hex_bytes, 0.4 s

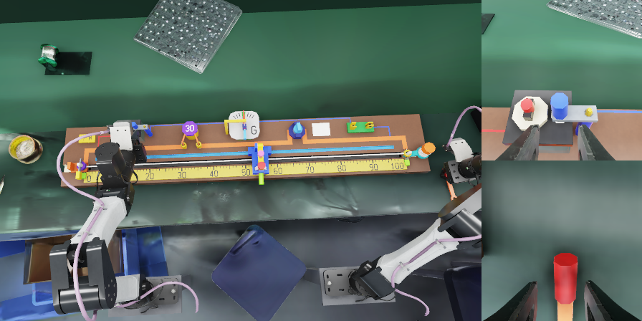R 651 1059 253, -2 100 6, 98 1 18, 32. L -320 948 346, -4 48 88, 100 0 4, 25. Camera 1084, 0 96 27, 100 0 0

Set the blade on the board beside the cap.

7F980A829800800800A3D800800800800800800B92
